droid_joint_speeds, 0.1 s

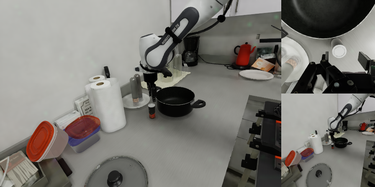R joints -4 44 7 -93 -10 137 -40, 686 30 137, -1 -2 -100, -76 66 -1, 69. Camera 250 595 549, 60 -65 -46, -77 -63 -11

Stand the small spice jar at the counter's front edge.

[0.01, 0.01, -0.01, 0.00, -0.01, 0.01, 0.02, 0.23]
